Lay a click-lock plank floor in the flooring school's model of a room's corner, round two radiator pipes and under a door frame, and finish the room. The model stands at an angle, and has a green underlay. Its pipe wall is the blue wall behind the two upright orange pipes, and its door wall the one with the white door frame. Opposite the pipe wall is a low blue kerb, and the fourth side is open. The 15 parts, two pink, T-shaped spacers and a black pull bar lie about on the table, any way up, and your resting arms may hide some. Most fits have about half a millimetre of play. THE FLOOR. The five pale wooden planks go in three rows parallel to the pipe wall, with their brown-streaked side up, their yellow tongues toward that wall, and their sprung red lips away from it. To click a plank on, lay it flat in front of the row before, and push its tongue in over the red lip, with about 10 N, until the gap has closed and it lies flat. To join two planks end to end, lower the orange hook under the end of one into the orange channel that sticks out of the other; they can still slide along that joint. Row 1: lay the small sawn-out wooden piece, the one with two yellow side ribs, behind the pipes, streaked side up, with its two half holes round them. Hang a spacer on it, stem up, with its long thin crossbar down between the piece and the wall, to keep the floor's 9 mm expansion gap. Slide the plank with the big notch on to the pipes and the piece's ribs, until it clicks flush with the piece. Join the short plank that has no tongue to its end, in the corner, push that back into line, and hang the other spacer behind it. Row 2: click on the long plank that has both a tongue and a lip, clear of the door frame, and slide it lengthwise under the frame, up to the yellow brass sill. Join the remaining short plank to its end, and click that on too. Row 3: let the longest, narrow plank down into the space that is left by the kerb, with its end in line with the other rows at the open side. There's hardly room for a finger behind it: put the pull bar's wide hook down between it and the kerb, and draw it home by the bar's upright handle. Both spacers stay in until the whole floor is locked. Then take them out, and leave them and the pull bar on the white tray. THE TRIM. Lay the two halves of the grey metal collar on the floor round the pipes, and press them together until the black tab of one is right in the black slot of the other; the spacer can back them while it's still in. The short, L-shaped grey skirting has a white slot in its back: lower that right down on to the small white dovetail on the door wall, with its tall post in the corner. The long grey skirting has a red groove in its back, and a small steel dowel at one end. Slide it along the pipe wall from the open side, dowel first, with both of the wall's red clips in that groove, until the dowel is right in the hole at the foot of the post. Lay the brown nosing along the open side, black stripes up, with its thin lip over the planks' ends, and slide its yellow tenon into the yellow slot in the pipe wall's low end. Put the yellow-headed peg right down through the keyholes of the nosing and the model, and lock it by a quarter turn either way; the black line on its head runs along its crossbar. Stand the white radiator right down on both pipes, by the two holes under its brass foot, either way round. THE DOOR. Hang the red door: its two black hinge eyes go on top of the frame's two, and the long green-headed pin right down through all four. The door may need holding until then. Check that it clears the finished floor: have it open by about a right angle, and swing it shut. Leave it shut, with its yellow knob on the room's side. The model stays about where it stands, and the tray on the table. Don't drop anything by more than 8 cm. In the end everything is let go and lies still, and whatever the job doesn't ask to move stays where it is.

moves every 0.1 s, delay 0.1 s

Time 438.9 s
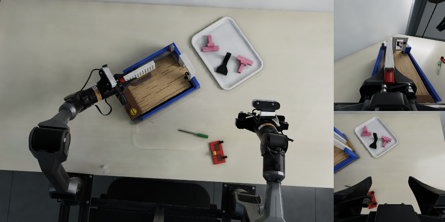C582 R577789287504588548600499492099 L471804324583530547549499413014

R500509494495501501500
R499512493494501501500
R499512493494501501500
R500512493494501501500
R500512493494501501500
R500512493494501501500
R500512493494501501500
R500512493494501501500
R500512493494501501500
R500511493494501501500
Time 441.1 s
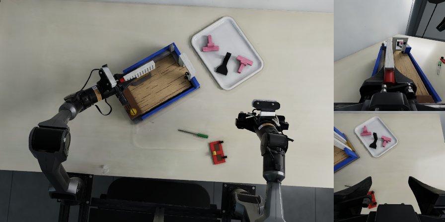C582 R577790286504588546600499492099 L471804324583530547549499413014

hold
hold
R500500500
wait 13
L502489498
L503479496
L502486497
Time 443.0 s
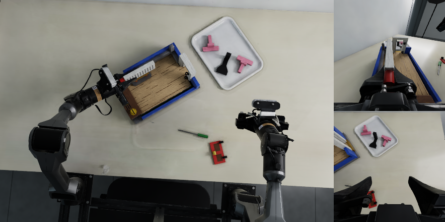C582 R577790286504589546600499492099 L471802324583529548550499413014

L500499498
L499511499
L500516500
L500512500
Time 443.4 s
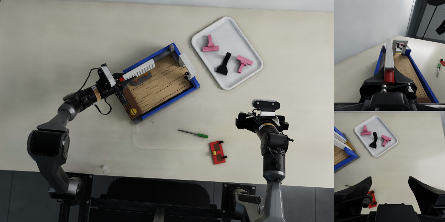C582 R577790286504589546600499492099 L471802324583529548550498413014

L500505500
hold
hold
hold
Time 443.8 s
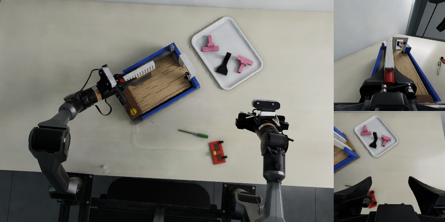C582 R577790286504589546600499492099 L471804324583530547550498413014

L500504501
L500509501
L500508501
L500505501
hold
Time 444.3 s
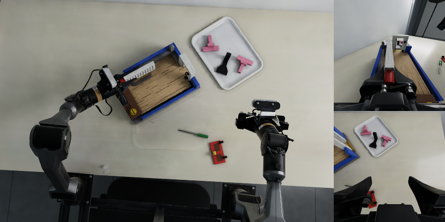C582 R577790286504589546600499492099 L471807324583530547549498413014

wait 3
L500501500
L500503500
L500504500
L500506500
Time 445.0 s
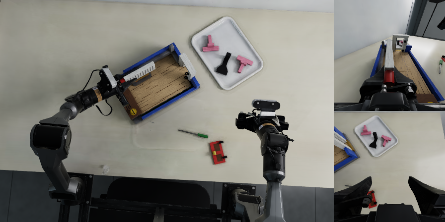C582 R577790286504589546600499492099 L471807324583530547549498413014

L500506500
L501505500
L501504500
L500504500
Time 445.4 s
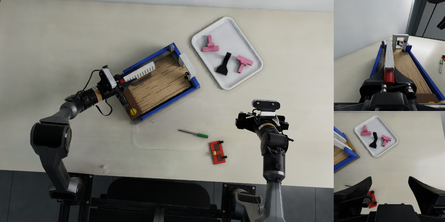C582 R577790286504589546600499492099 L471808324584528547549499413014

L500504500
L500504500
L500504500
L500504500
L500504500
L500504500
L500504500
L500504500
L500504501
L500504501
L500508500
L500513500
L500512501
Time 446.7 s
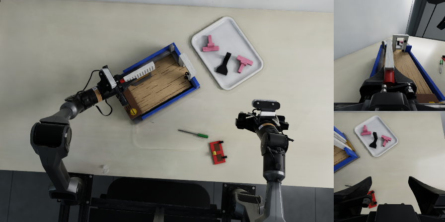C582 R577790286504589546600499492099 L471808324584528547549499413014

L500511501
L501511501498499504490
L501510501498499504490
L501510501498500504490
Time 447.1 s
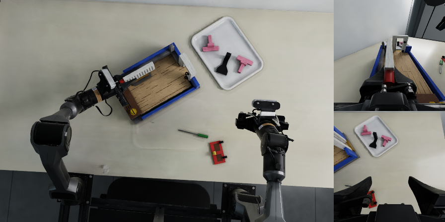C582 R577790286504589546600499492099 L471808324584526547549499413014

L501511501498500504490
L501510501498499504490
L501510501498499504490
L501510501498500504490
L501510501498499504490
L501510501498499504490
L501511501498500504490
L501510501498499504490
L501510501498499504490
L501511501498500504490
L501510501498500504490
L501510501498499504490
L500503501498499503490
L499495501499500502490
L499489500499500501490
L499482500500500500490
L500482499
L501486499
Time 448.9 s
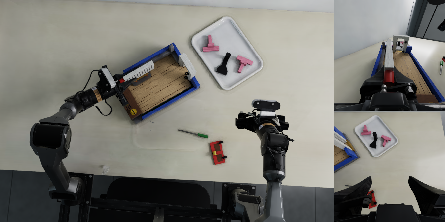C582 R577790286504589546600499492099 L471806324583527548551498414014

L501491498
L501493498
L501493498
L501493498
L501493498
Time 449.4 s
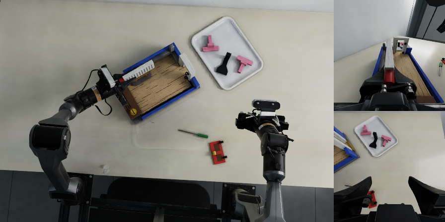C582 R577790286504589546600499492099 L471805324583527548550498414014

L501493499
L500495500
L499497501
L499498501
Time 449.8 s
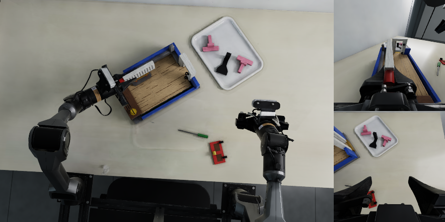C582 R577790286504589546600499492099 L471804323584527547549498413014

L499498502
L499498502
L499498501
L500498502
L500498502
L500498501
L500498501
L500498502
L501505502500500502490
L502511502500500503490
L501510502500500503490
L501508501
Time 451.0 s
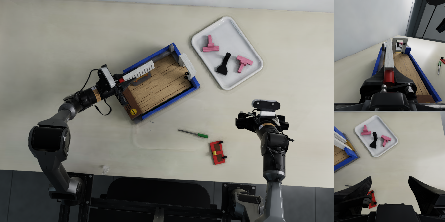C582 R577790286504589546600499492099 L471805324583529547550498413014

L501505501
L502503501
L502503501
L502503501
L501503501
L501503501
L501503502
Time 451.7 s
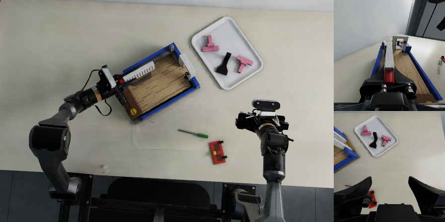C582 R577790286504589546600499492099 L471806324583529547549499413014

L501502502
L501502501
L501502501
L501501501
L501501501
L500502501
L500502501
L500501502
L500501502
L500502501
L500502501
L500502501
L500501501
L500502501
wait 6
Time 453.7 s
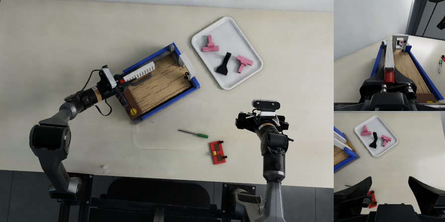C582 R577790286504589546600499492099 L471807324583530547549499413014

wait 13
L501501500
L500503500
L500504500
L500505500
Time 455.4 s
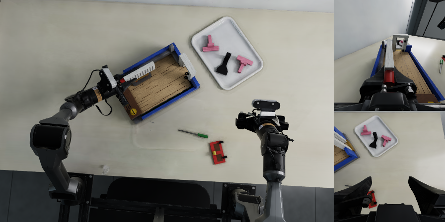C582 R577790286504589546600499492099 L471808324583530547549499413014

L500505500
L500503500
hold
hold
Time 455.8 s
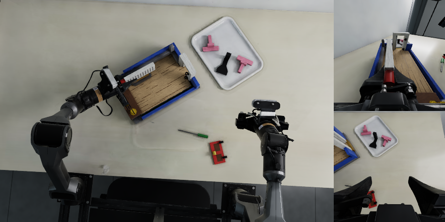C582 R577790286504589546600499492099 L471809324583530547549499413014

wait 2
L500503500
L500508500
L500508500
L500507500
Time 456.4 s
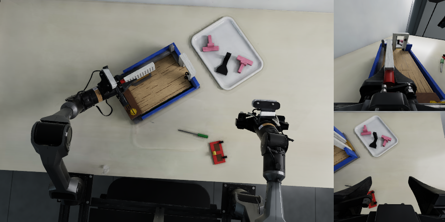C582 R577790286504589546600499492099 L471809324584528547549499413014

L500506501
L500505500
L500505500
L501505500
L501505500
L500505500
L500505500
L500505500
L501505500
L501505500
L500505500
L500505500
L501505500
L500505501
L500505501
L501507500
L501509501
L500508501
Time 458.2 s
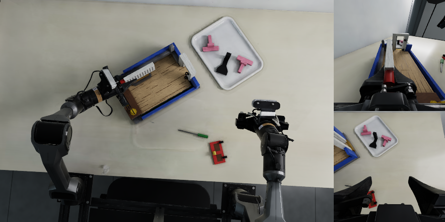C582 R577790286504589546600499492099 L471809324584528547549499413014

L500507501
L501506501
L501501500
L500500500
